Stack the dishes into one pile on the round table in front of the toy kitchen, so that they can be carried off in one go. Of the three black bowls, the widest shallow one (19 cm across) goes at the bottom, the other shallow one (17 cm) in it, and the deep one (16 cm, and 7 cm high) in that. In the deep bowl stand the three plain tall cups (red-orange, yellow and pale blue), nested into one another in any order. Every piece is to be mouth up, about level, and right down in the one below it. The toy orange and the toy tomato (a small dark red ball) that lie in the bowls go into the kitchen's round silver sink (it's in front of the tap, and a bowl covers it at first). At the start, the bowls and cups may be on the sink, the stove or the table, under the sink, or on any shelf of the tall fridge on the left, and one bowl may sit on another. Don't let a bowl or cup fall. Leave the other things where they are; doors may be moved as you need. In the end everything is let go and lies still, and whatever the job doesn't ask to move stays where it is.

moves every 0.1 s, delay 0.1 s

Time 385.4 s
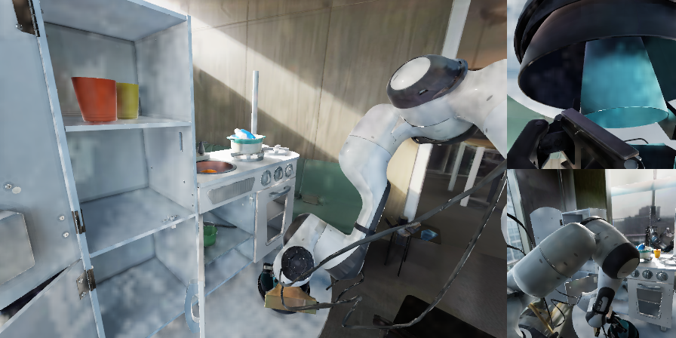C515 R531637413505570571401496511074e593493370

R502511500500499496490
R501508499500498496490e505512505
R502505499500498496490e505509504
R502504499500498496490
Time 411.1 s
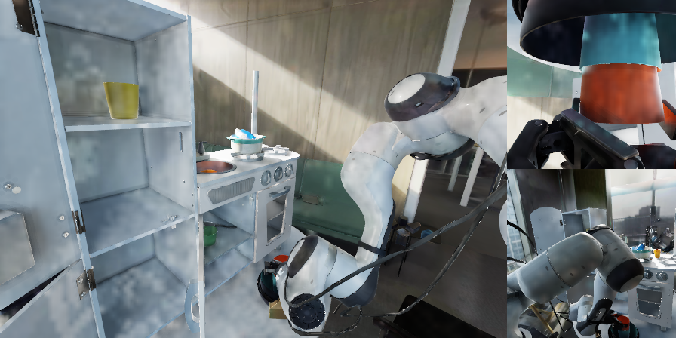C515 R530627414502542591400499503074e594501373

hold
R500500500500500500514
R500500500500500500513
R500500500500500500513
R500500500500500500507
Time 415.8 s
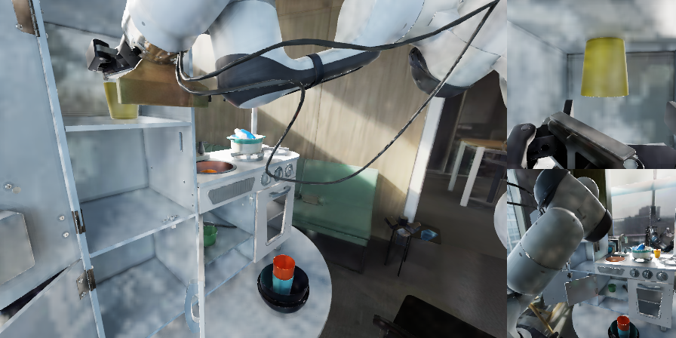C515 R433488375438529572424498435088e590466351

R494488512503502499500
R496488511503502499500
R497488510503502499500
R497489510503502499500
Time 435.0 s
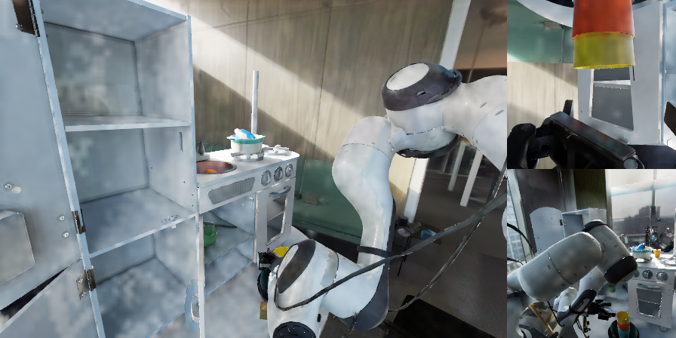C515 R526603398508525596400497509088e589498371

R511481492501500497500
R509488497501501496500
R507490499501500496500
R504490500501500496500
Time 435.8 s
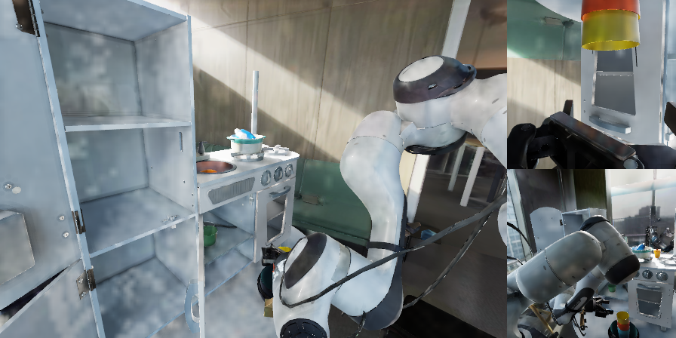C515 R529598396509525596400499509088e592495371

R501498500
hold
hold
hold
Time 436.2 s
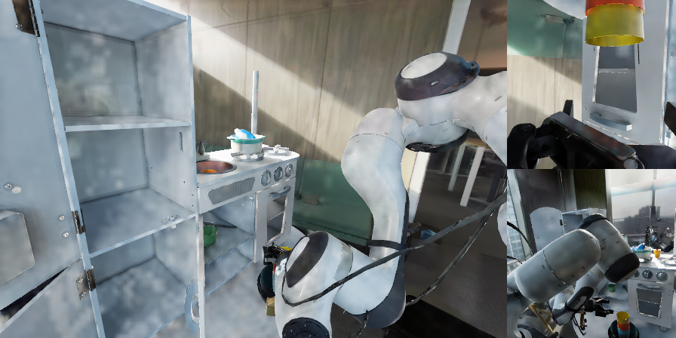C515 R529598396509524597400500509088e593494370

hold
hold
hold
hold
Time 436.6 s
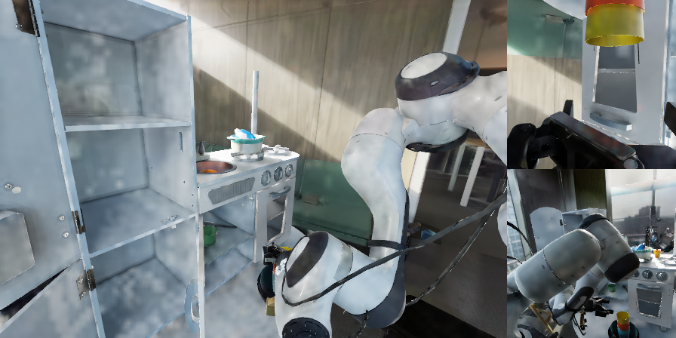C515 R529598396509524597400500509088e593494370

hold
hold
hold
hold
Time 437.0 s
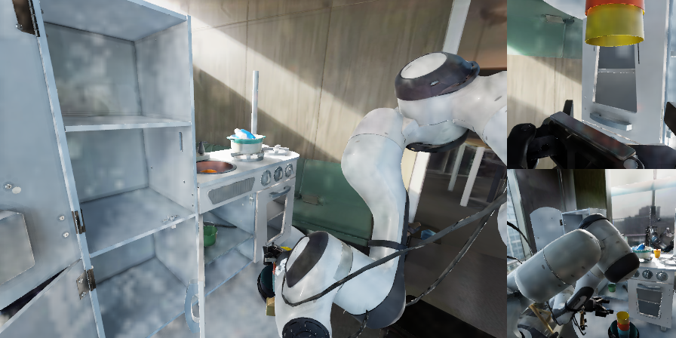C515 R529598396509524597400500509088e593494370

hold
hold
hold
hold
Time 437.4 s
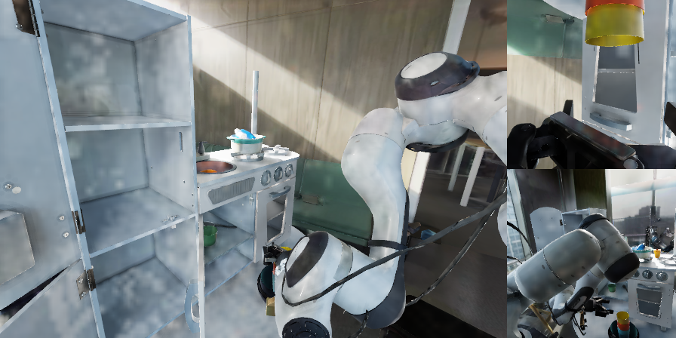C515 R529598396509524597400500509088e593494370

done
